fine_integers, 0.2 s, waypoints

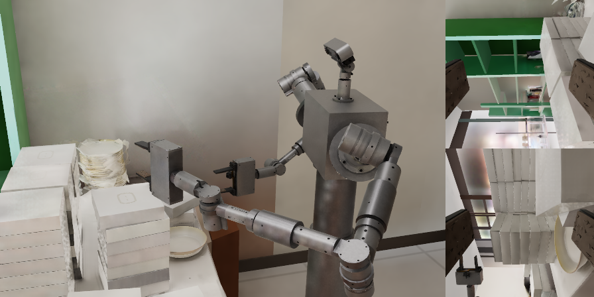R 406 -313 170, 93 36 0, 0 0 -100, 78. L 658 230 487, 58 -81 0, 1 0 -100, 78. Base. Camera 553 1540 990, -8 -94 -34, -100 9 0
40571,-31340,16953,-13619,9303,-9368,7800,65769,23000,48738,-5822,18616,-18613,7800,0,0,0

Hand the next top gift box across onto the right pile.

40571,-31341,16965,-13601,9297,-9371,7764,66745,23822,43058,-5816,18606,-18561,7786,0,7,-1
